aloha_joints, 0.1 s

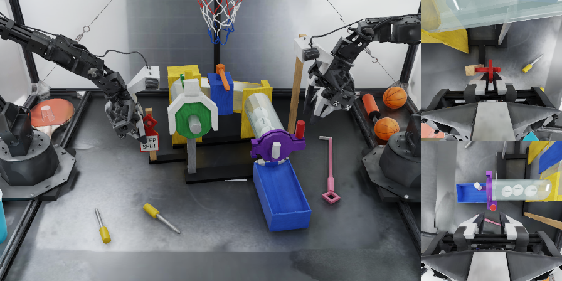R joints -8 -36 46 7 57 -19, 8 -206 191, -7 42 -91, 99 16 -1, 38. L joints 7 -22 53 2 35 -2, 39 183 104, 7 -39 -92, -99 -15 -1, 6. Camera -830 7 729, 81 1 -59, 1 -100 0
[0.118, -0.379, 0.933, 0.035, 0.613, -0.041, 0.07, -0.133, -0.633, 0.795, 0.131, 0.987, -0.333, 0.48]

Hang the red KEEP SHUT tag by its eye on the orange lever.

[0.112, -0.382, 0.923, 0.037, 0.606, -0.046, 0.00, -0.140, -0.623, 0.788, 0.135, 0.978, -0.337, 0.49]
